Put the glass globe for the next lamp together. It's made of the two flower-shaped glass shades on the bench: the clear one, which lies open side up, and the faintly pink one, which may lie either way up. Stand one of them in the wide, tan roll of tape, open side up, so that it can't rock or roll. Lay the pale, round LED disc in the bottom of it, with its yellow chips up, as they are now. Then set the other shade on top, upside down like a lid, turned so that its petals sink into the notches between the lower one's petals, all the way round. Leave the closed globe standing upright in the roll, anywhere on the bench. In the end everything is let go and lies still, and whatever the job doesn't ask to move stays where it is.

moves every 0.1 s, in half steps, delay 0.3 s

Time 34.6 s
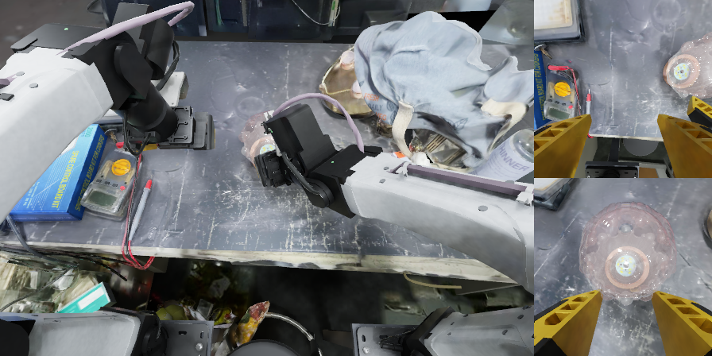C562 R500630326474575560592501538061 L454610322500596528600500502084

R501510497
R501510497
R501510497
R501510497
R501510497
R499506498
hold
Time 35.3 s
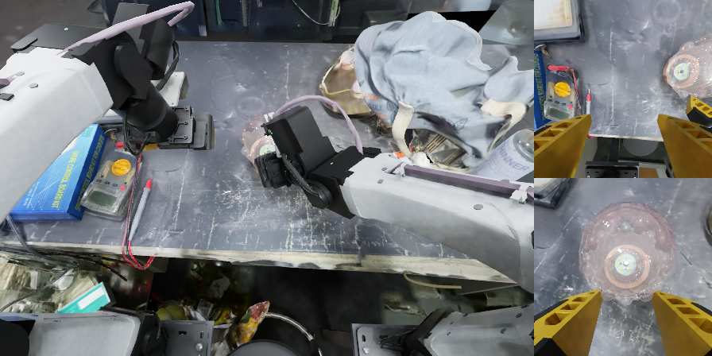C562 R500631326474576560592501538061 L454610322500596528600500502084

hold
hold
R497504499499500503490
R497506497498498505490
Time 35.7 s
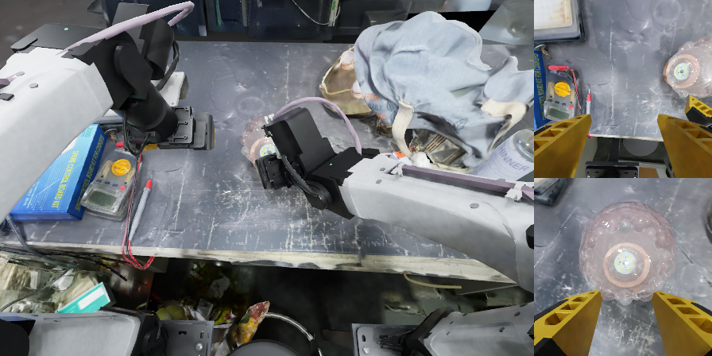C562 R500632326475576560592501538061 L454610322500596528600500502084

R499506496
R499506496
R497502497497498503514
R497502497497498503506
R497502497
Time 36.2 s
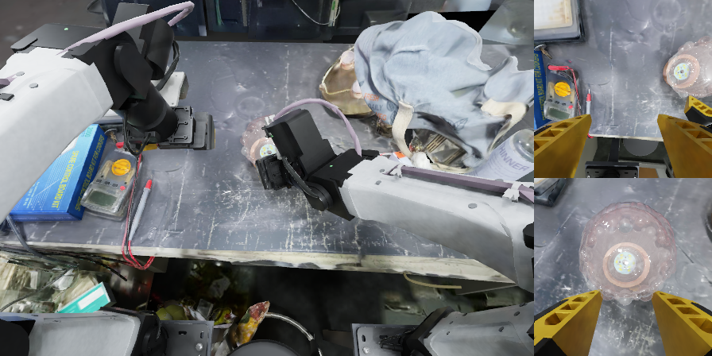C562 R500632326475576560593501538061 L454610322500596528600500502084

R496504495
R496504495
R496504495
R496504495
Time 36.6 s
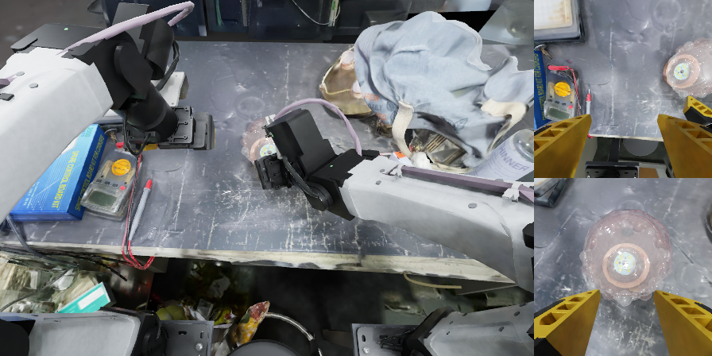C562 R500632326475576560593501538067 L454610322500596528600500502084

R500492489
R503482481
R509458468
R511432463
R512404456505498507510
R515392451504498505510
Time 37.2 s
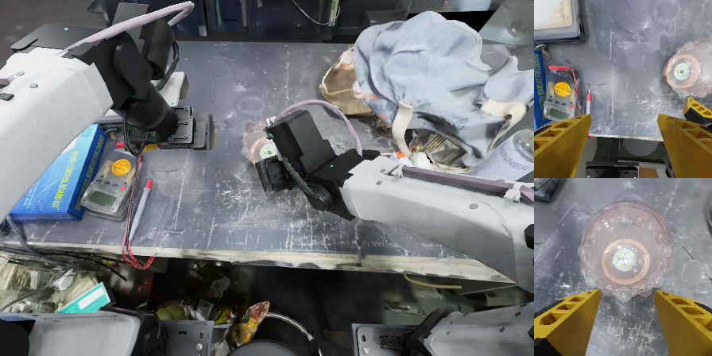C562 R501633324476578558593501537067 L454610322500596528600500502084

R504402462505498507508
R493408481510498509500
R489438494509498507500
R490460497508498503500
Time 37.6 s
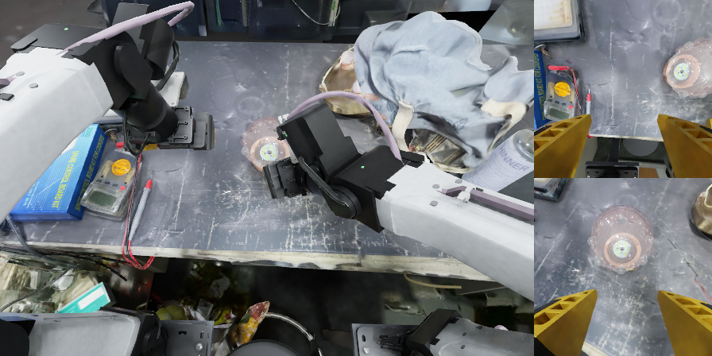C562 R507622316477579556593501537077 L454610322500596528600500502084

R491470499505498502500
R491470499505498502500
R490468502508498503500
R490468502508498503500
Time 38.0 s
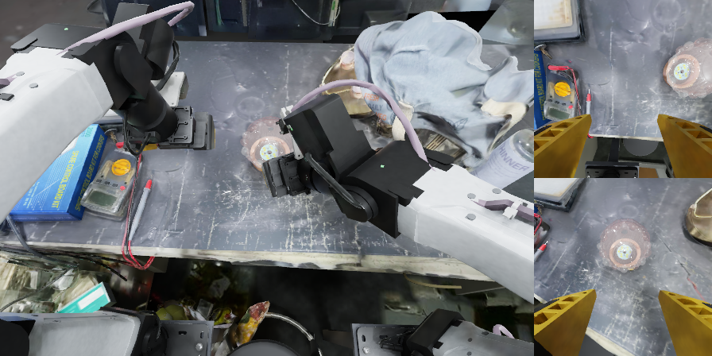C562 R507616315475578557593503537079 L454610322500596528600500502084

R490468502508498503500
R490468502508498503500
R490468502508498503500
R490468502508498503500
R493472503506498504500
R496482501
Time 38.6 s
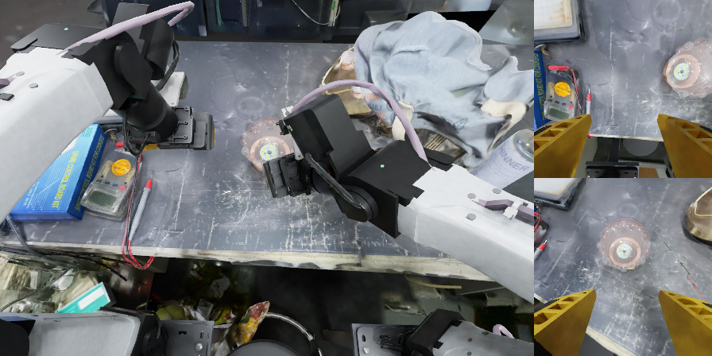C562 R507616314475578557593502537079 L454610322500596528600500502084

R498494501
hold
hold
hold
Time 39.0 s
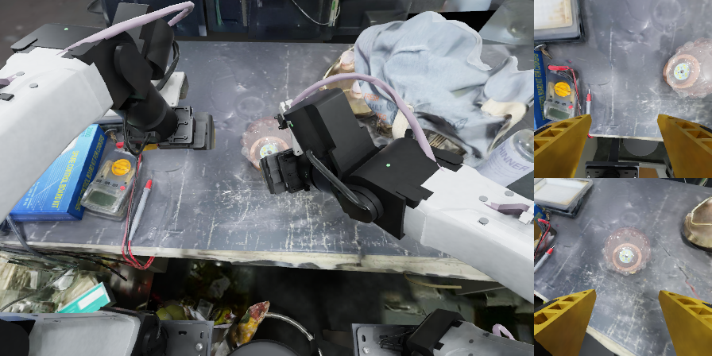C562 R506612315473576559593503538079 L454610322500596528600500502084

hold
hold
hold
hold
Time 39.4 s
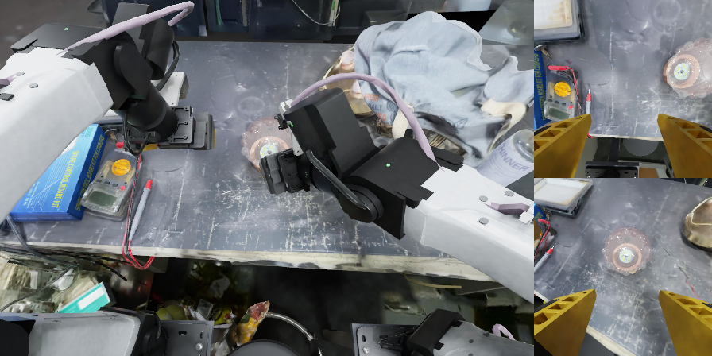C562 R506612315473576559593503538079 L454610322500596528600500502084

hold
hold
hold
hold
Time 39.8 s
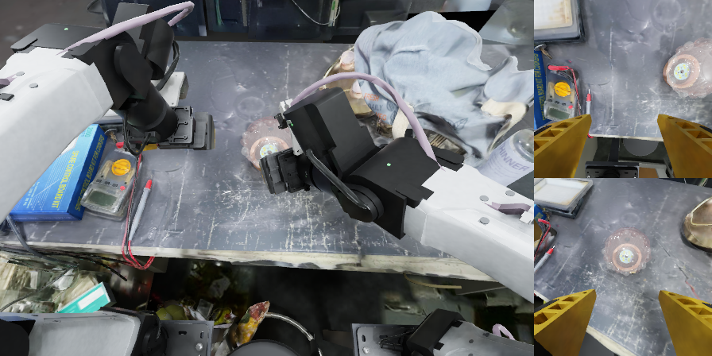C562 R505612315473576559593503538079 L454610322500596528600500502084

hold
hold
hold
hold
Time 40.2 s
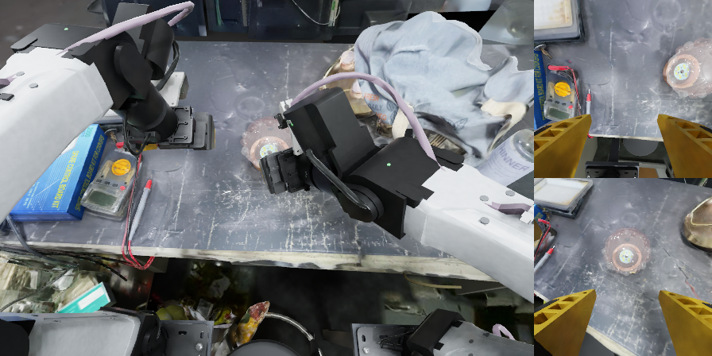C562 R505612315473576559593503538079 L454610322500596528600500502084

done
